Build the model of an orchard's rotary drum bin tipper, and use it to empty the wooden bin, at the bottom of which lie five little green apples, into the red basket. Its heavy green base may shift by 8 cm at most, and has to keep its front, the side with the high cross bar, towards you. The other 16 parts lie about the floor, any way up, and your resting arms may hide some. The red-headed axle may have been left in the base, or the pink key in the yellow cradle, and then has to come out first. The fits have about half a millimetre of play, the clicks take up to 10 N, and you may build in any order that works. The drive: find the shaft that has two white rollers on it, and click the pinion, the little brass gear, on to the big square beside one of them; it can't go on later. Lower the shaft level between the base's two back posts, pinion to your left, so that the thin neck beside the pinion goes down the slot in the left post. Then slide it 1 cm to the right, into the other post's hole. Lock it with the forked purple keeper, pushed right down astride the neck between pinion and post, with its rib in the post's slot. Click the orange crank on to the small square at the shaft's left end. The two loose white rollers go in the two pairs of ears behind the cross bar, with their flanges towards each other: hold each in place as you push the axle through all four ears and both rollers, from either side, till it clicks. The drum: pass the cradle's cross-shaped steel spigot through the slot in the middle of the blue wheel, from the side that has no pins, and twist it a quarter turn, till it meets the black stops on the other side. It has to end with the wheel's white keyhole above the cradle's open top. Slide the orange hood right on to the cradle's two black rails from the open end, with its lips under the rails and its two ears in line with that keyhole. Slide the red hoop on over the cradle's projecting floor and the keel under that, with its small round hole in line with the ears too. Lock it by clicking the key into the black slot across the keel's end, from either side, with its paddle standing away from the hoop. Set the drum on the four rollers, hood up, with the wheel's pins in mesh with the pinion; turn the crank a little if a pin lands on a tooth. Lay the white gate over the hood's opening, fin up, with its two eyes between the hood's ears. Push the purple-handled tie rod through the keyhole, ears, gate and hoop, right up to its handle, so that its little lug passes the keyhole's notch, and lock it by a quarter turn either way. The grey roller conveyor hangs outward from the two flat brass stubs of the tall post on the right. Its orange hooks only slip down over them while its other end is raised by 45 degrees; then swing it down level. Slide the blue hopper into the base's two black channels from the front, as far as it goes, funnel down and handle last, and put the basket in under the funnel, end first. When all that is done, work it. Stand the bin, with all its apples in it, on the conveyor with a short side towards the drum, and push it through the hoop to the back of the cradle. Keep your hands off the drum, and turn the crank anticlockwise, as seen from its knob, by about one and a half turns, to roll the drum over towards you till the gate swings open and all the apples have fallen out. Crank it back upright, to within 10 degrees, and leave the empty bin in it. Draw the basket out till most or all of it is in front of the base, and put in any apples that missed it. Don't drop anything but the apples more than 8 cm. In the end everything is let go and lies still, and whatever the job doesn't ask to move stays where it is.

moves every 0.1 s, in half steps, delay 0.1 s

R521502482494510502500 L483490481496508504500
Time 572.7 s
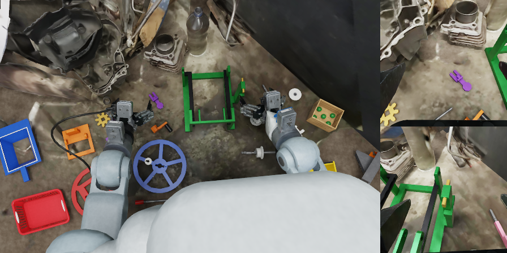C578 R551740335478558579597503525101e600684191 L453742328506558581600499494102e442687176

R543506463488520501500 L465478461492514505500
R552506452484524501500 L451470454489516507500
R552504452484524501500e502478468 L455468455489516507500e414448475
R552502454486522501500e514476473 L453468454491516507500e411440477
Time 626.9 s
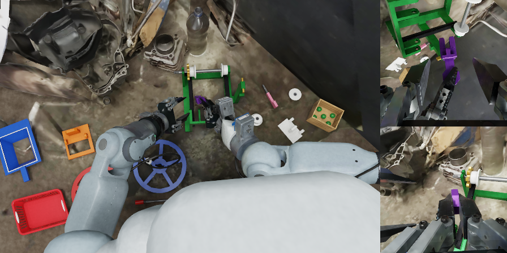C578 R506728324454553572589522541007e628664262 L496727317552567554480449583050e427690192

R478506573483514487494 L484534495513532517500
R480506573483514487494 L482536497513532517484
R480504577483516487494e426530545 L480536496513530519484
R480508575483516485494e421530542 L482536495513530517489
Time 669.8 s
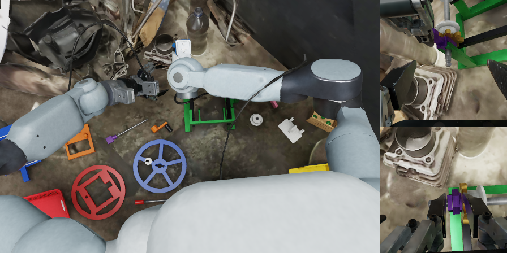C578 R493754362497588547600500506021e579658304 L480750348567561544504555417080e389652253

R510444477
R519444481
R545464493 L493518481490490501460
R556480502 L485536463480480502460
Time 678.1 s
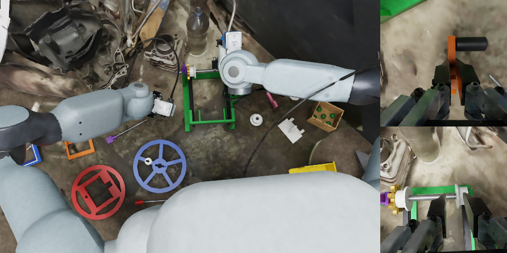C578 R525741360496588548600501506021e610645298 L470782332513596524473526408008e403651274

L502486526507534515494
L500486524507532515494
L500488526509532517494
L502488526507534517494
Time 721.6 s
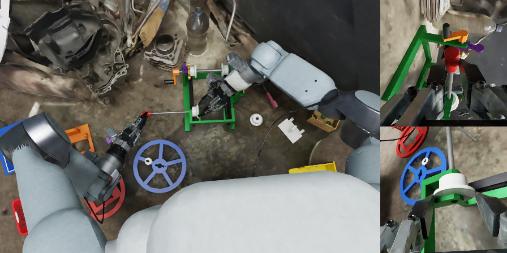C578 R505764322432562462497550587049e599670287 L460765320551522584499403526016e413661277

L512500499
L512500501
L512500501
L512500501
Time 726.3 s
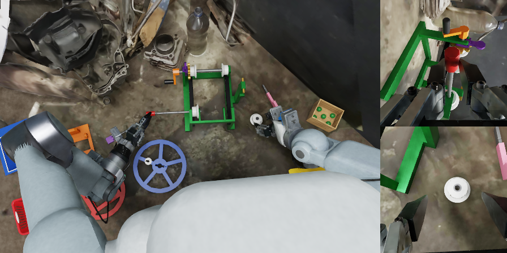C578 R565778318478586546592503538065e640656242 L463765320550522584498404526016e414661277

R506518494
R505518492500504498500
R506518494500506496500
R502518494
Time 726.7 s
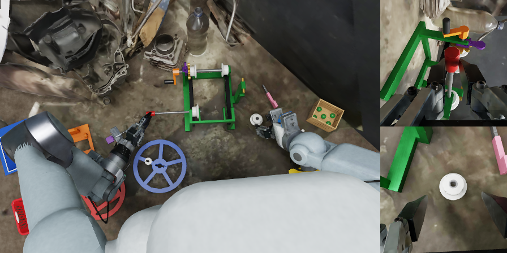C578 R567781317482586547594501535065e639658241 L463765320550522584498404526016e414661277

R502512494
R502506496
R498504496
R498504496
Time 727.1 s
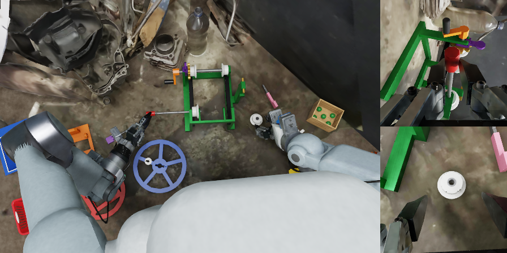C578 R567783317483586548594500534065e638660241 L463765320550522584498404526016e414661277

R498502496
R498502496
R498502496
R498502496
R498502496
R498502496
R498502496
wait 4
R497518512
R494534522
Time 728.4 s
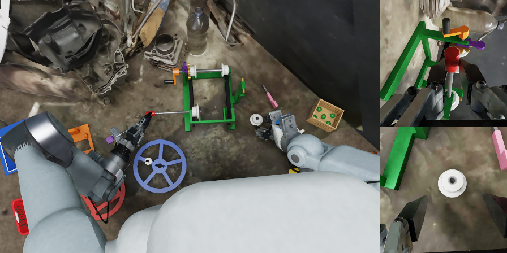C578 R567783317483586547594500534065e638660241 L463765320550522584498404526016e414661277

R498534526
R504528522
R503522518
R503518514
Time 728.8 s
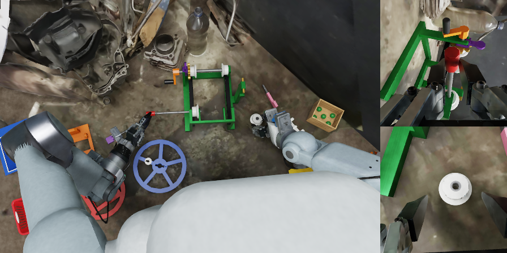C578 R565790320482586547594501534065e634665243 L463765320550522584498404526016e414661277

R503514514
R503514512
R501508510
R501508510
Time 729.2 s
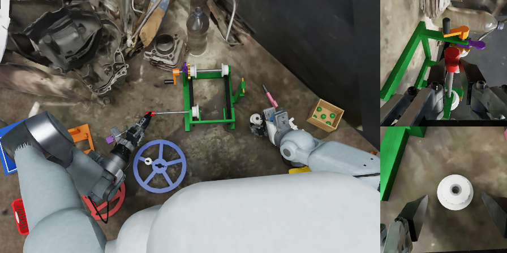C578 R565793322482586547594501534065e632668244 L463765320550522584498404526016e414661277

R501510512
R501510512
R503504508500502498460
R504500506500502500460
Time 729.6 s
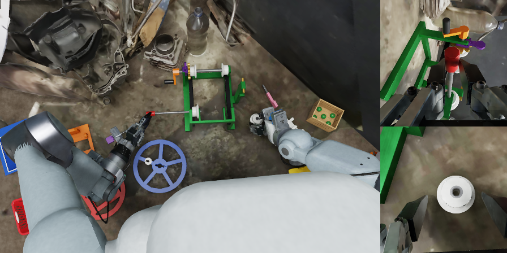C578 R564795322482587547594501534065e631669244 L463765320550522584498404526016e414661277

R502498506500500500460
R504498506502500500464
R504498506502500498465
R504498504500500498466
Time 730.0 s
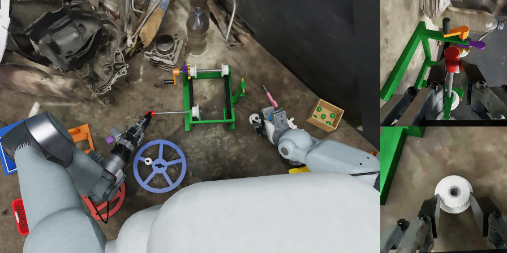C578 R564795323483586547594501533035e631669245 L463765320550522584498404526016e414661277

R504500502500500500466
R502498504
R504498504
R506498504
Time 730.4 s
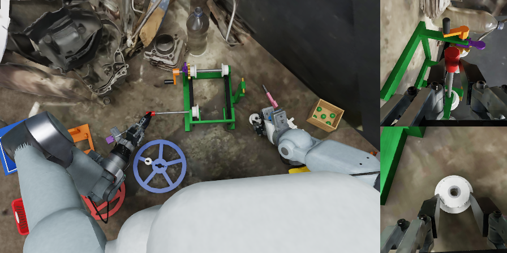C578 R564795323482586547594501534035e631669245 L463765320550522584498404526016e414661277

R504498504
R504500504
R504500504
R504498504
R502498504
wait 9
R500468498
R500438496
R495428482497502510490
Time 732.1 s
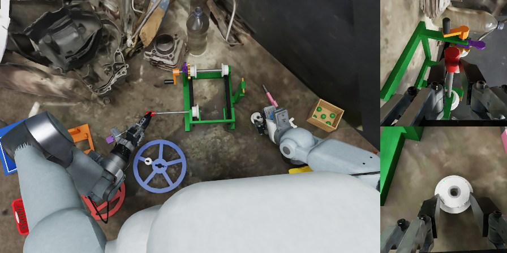C578 R565793323483586547594500533035e632668245 L463765320550522584498404526016e414661277

R487436463493504519490
R491440455492504521490
R489440459494504522490
R487440459492506523490
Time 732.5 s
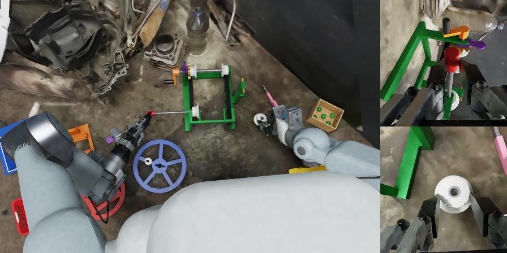C578 R565777318475586545595513529035e641656241 L463765320550522584498404526016e414661277

R485440459490506525490
R483440463492506527490
R481440464492506527490
R476444468490508531490
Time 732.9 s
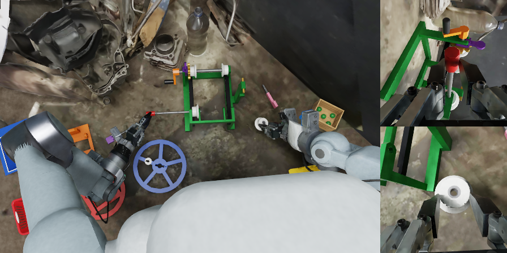C578 R563765311461582541592532523035e647643238 L463765320550522584498404526016e414661277

R474444474487508533490
R473452480487508533490
R473458486489508533490
R470468494489510533490
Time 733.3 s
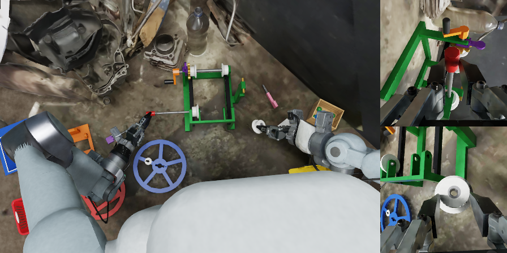C578 R558755307446575538584553515035e649635237 L463765320550522584498404526016e414661277

R476476500488510531490
R473482508487508533490
R471488512489510533490
R472494520490510531490
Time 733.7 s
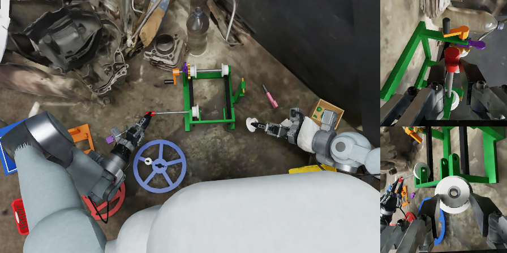C578 R551748307431562536568573504035e649635236 L463765320550522584498404526016e414661277

R472498524487510533490
R473502534487510533490e476566494
R475508540490510531490
R479514545487512533490
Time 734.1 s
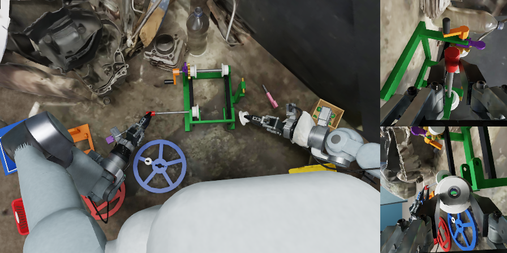C578 R544746313419544538545589492035e645647236 L463765320550522584498404526016e414661277

R480518547487510533490
R486520557490510531490
R487524561488512531490
R491530564488512531490
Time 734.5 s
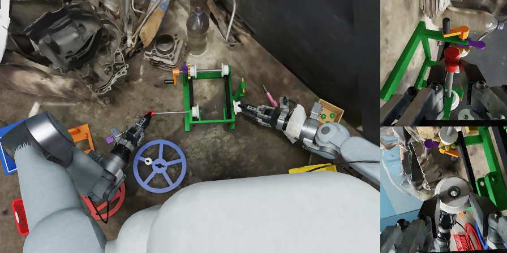C578 R539748323412526541521596482035e637663238 L463765320550522584498404526016e414661277

R493534562490510531490
R503528538493506517490e463532541
R507538519496504504490e475514538
R503544510498500502490
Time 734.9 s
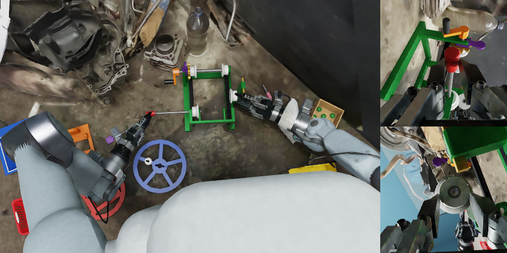C578 R537752333411513544502597476035e626674245 L463765320550522584498404526016e414661277

R493544508
R498528506498502502490
R498520502
R490518497e490500523
